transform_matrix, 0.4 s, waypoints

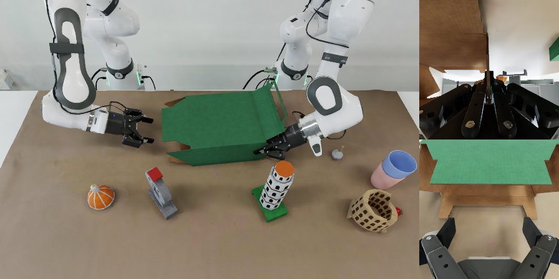R 438 -204 79, -11 88 -47, 99 12 0, 87. L 518 160 68, 8 -83 -56, 99 10 -1, 4. Camera 1045 -31 878, -58 3 -81, 2 100 2
right matrix: -0.053 0.993 -0.106 0.438 0.469 0.118 0.875 -0.204 0.882 -0.004 -0.472 0.079; gripper: 0.087
left matrix: -0.062 0.995 0.082 0.518 0.554 0.103 -0.826 0.160 -0.830 -0.006 -0.557 0.068; gripper: 0.004

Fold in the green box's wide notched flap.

right matrix: -0.052 0.994 -0.097 0.431 0.468 0.110 0.877 -0.147 0.882 0.000 -0.470 0.077
left matrix: -0.058 0.995 0.080 0.513 0.568 0.098 -0.817 0.161 -0.821 -0.002 -0.571 0.053; gripper: 0.000
